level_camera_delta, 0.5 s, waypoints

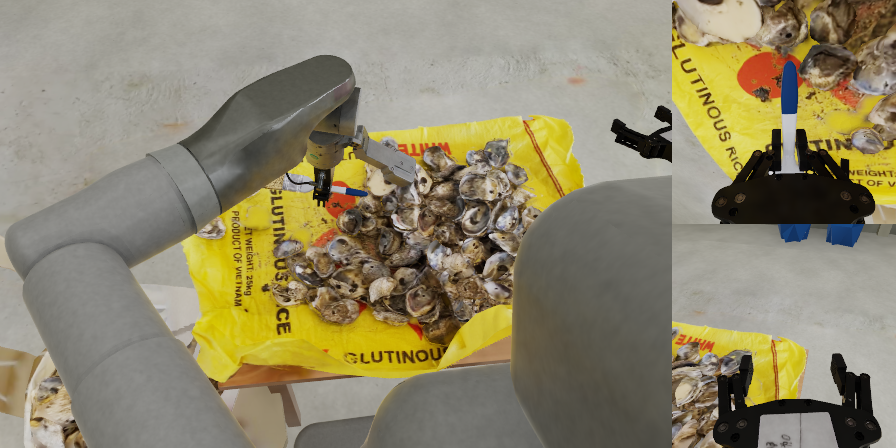R 455 548 507, -31 28 91, 94 -2 33, 70. L -18 686 486, -1 97 22, -16 22 -96, 13. Camera 782, 0 86 52, 100 0 0

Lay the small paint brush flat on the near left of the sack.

L509498295478517501487
